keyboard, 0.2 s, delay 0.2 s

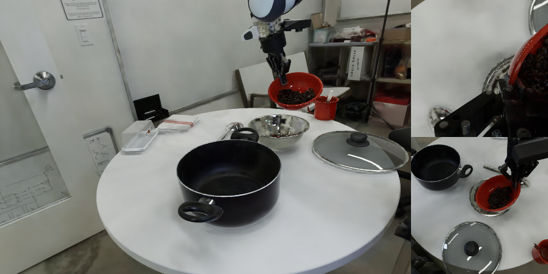R 244 196 806, 27 96 9, 21 3 -98, 6. Camera 400, -5 42 91, 99 12 0

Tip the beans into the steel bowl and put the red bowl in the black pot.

> a1 f1 w1 x6
